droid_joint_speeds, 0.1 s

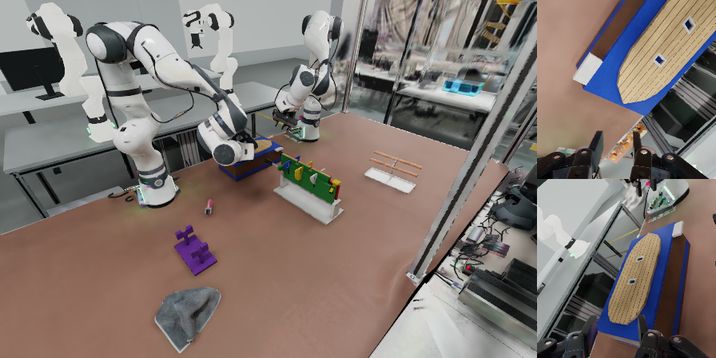R joints 47 -4 -18 -149 59 101 -101, 168 -176 224, -70 56 -44, 69 35 -64, 44. L joints -77 -5 17 -134 -26 105 4, 103 145 236, -56 9 -82, -67 -63 39, 31. Camera 1050 -716 775, -63 52 -58, 64 77 0

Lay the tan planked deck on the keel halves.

[-0.03, 0.58, 0.11, 0.36, -0.28, -0.34, -0.90, 0.47, -0.41, 0.05, -0.37, -0.15, 0.69, 0.21, -0.02, 0.64]
